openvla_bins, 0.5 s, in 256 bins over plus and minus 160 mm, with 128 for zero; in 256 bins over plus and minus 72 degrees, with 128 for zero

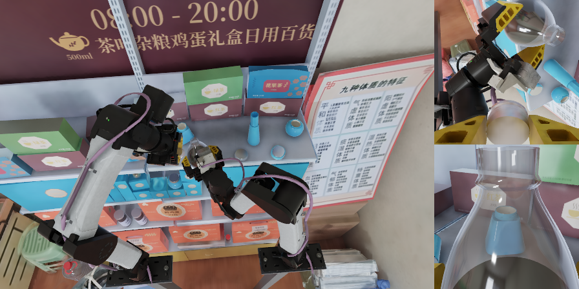R -66 34 911, -43 -73 53, 90 -41 16, 86. L -109 20 697, 31 25 92, 12 -97 22, 27. Camera 867, -3 -57 -82

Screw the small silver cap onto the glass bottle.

96 175 132 127 131 125 121 128 128 128 128 128 128 0
